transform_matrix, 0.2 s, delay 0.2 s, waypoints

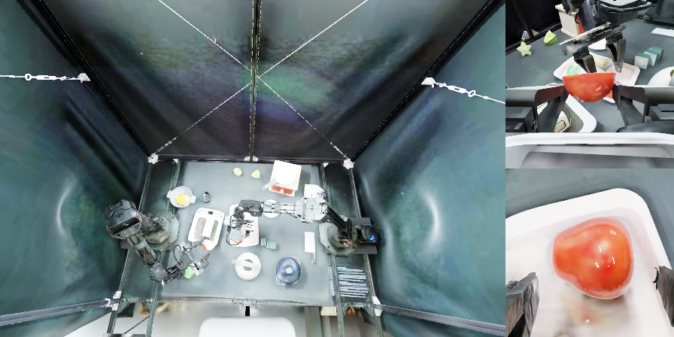R -17 54 47, -47 10 -88, 24 97 -1, 59. L -86 188 151, 63 -70 -33, -76 -64 -10, 46. Camera -218 7 1238, 44 -1 -90, 2 -100 2
right matrix: -0.852 0.236 -0.468 -0.017 0.212 0.972 0.104 0.054 0.479 -0.011 -0.878 0.047; gripper: 0.059
left matrix: 0.137 -0.763 0.632 -0.086 -0.317 -0.638 -0.702 0.188 0.938 -0.104 -0.330 0.151; gripper: 0.046

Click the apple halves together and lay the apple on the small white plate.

right matrix: -0.853 0.222 -0.472 -0.024 0.198 0.975 0.100 0.054 0.482 -0.008 -0.876 0.020; gripper: 0.058
left matrix: 0.135 -0.760 0.635 -0.085 -0.308 -0.642 -0.702 0.188 0.942 -0.101 -0.321 0.150; gripper: 0.040
